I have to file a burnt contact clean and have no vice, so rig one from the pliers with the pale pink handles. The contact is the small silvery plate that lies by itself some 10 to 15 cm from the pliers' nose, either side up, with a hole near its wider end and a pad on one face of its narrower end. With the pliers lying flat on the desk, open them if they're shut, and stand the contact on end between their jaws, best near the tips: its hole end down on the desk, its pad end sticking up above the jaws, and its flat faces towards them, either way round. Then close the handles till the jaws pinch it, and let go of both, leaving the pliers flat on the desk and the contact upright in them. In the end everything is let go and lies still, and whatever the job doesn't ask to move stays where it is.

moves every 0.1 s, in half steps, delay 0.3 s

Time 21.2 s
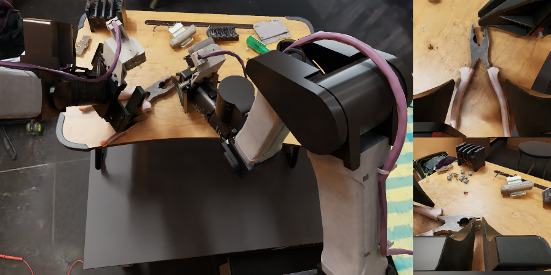C562 R493623353440506580580500560010 L474628338565559549560500420087

R501506498
R501506498
R500506497
R501506498
R501506498
R501506498
R501506498
R501506498
R501506498
R501506498
R501506498 L500500500500500500488
R501506498 L502500501500500500488
R501506498 L503500502500500500487
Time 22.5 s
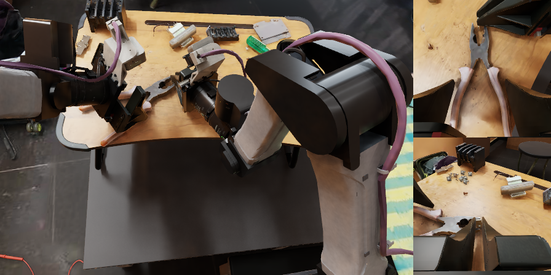C562 R493623353440506580580500560010 L474628338565559549560500420087

R501506498 L502500504500500500493
R501506498 L501500506500498500489
R501504498 L501500506500498500493
R500504500 L499500504500498500495
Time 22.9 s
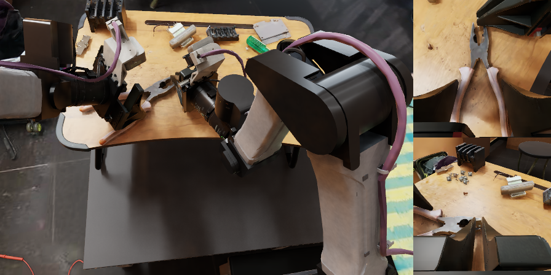C562 R493623353440506580580500560010 L474628338565559549560500420072

R500504500 L498500506
L498500506
L499500504
L499500504500498500470
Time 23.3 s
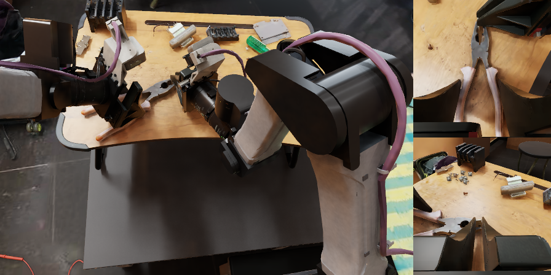C562 R493623353440506580580500560010 L474628338565559549560500420064

L498500506500498500470
L498502506500498500481
L499502504500498500481
L499502504500500500481
